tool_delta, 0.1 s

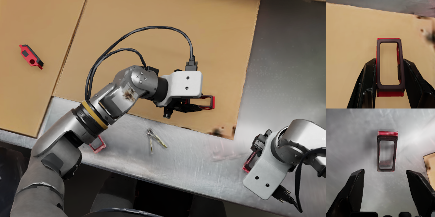R 202 659 63, 0 100 -2, -79 1 61, 50. L 75 701 183, 77 63 -5, -6 -1 -100, 27. Camera 721, 0 97 23, 100 0 0

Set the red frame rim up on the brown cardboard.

R500500500500500500499 L500500500500500500488
